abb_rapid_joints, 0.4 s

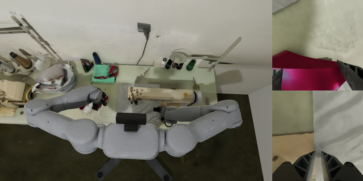R joints -12 -27 -53 -124 -68 16 35, 246 -183 17, 37 20 -91, 0 98 21, 9. L joints 26 -20 18 -113 12 23 -52, 258 269 24, 0 0 -100, -91 42 0, 83. Camera -17 -23 1211, 31 2 -95, 4 -100 -1
T_ROB_R: MoveAbsJ [-12.5,-27.1,-52.8,-124.0,-67.9,15.6,35.4], vmax, fine, tool0;
T_ROB_R: g_MoveTo 8.6;
T_ROB_L: MoveAbsJ [26.3,-20.3,18.0,-112.7,11.9,22.9,-52.5], vmax, fine, tool0;
T_ROB_L: g_MoveTo 82.6;

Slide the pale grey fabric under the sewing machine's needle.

T_ROB_R: MoveAbsJ [-12.5,-27.2,-52.9,-123.7,-68.1,15.7,35.3], vmax, fine, tool0;
T_ROB_R: g_MoveTo 25.1;
T_ROB_L: MoveAbsJ [26.1,-20.1,17.9,-113.6,11.9,23.7,-53.0], vmax, fine, tool0;
